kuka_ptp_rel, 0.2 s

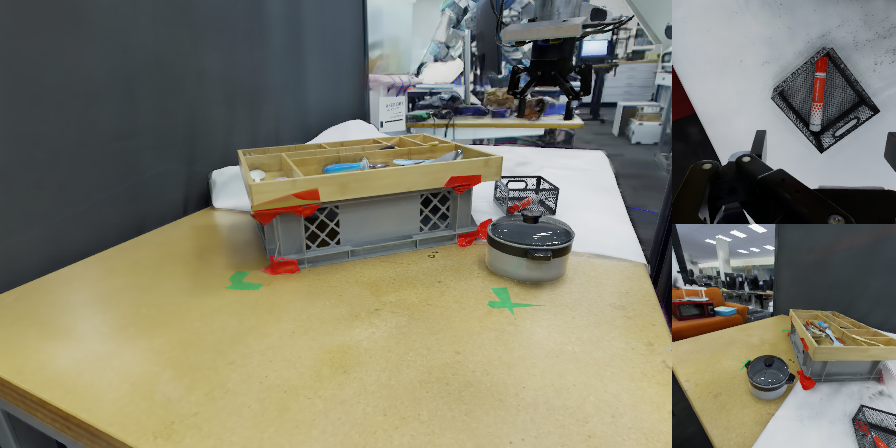R joints -10 29 -26 -102 17 127 52, 549 -351 197, 1 3 -100, 99 -12 0, 88. Camera 311 581 312, 61 -71 -35, -77 -64 -4

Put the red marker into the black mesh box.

PTP_REL {A1 -0.22, A2 -0.02, A3 0.25, A4 0.10, A5 -0.34, A6 -0.15, A7 0.27}
GRIP(88.5)
